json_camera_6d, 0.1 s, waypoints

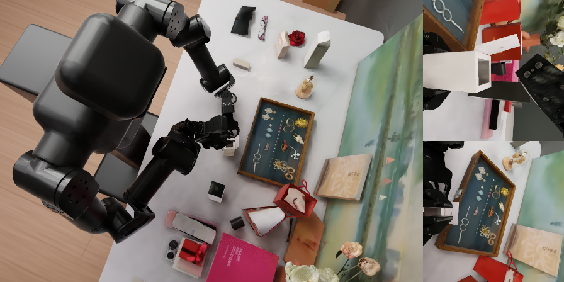R 68 -6 1052, 75 13 65, 6 96 -27, 12. L 71 29 1173, 5 100 -3, -100 5 1, 43. Camera 1198, 0 -26 -96
{"right": {"position": [0.068, -0.006, 1.052], "rotation": [0.656, -0.239, -0.716, 0.061, 0.962, -0.266], "gripper": 0.012}, "left": {"position": [0.071, 0.029, 1.173], "rotation": [-0.006, -0.026, -1.000, -0.999, 0.049, 0.005], "gripper": 0.043}}

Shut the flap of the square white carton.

{"right": {"position": [0.081, -0.008, 1.042], "rotation": [0.743, -0.212, -0.635, 0.053, 0.964, -0.260], "gripper": 0.001}, "left": {"position": [0.072, 0.029, 1.173], "rotation": [-0.009, -0.026, -1.000, -0.999, 0.044, 0.008], "gripper": 0.000}}
